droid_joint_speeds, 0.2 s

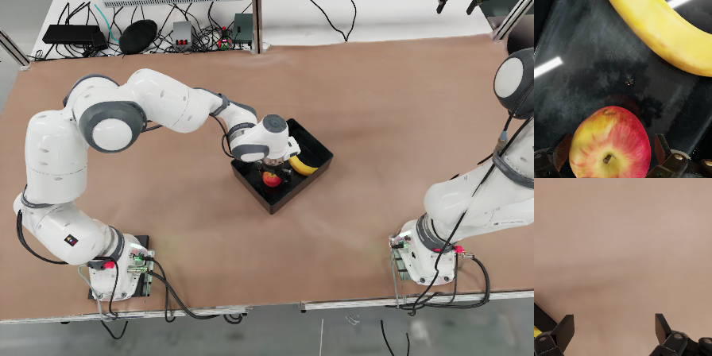R joints -7 6 0 -82 2 87 -2, 579 -588 472, -5 2 -100, -6 -100 -1, 84. L joints -39 36 -27 -113 26 143 -58, 260 -20 34, 0 1 -100, -39 -92 -1, 84. Camera -249 9 1076, 44 -1 -90, -4 -100 -1

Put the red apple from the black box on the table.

[0.00, 0.00, 0.00, 0.00, 0.00, 0.00, 0.00, 0.01, 0.00, -0.02, 0.01, -0.01, 0.01, 0.00, -0.01, 0.48]
